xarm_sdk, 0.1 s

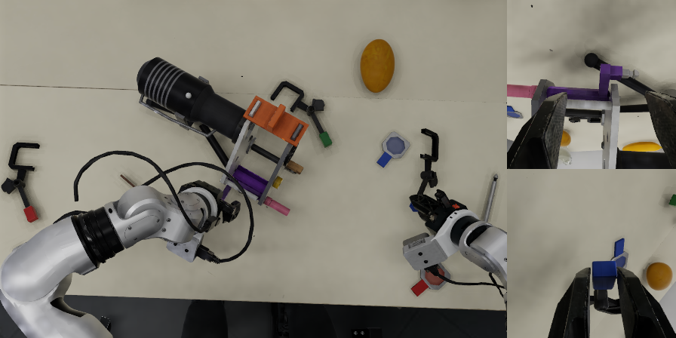R 288 -266 70, 51 33 -79, 53 61 59, 16. L 284 74 102, 35 -23 -91, 46 89 -5, 58. Camera 144 13 840, 25 1 -97, 3 -100 0
right.set_servo_cartesian([287.6, -266.1, 69.7, 143.3, 7.7, 133.2])
right.set_gripper_position(165)
left.set_servo_cartesian([283.9, 74.3, 101.6, -176.9, 24.5, 153.9])
left.set_gripper_position(604)

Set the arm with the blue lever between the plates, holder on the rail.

right.set_servo_cartesian([292.8, -241.2, 87.8, 132.1, 2.3, 130.7])
right.set_gripper_position(0)
left.set_servo_cartesian([248.3, 61.5, 109.4, -167.9, 19.4, 163.5])
left.set_gripper_position(307)
